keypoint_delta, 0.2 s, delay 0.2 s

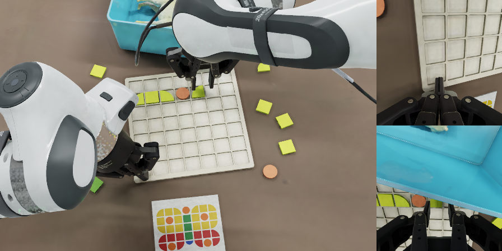R 26 826 516, -4 99 -13, 99 5 13, 31. L -78 841 338, 36 93 4, 93 -36 9, 0. Camera 860, 0 89 46, 100 0 0

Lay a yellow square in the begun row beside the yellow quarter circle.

R602481429474501531514501561 L502509495505498500497502498
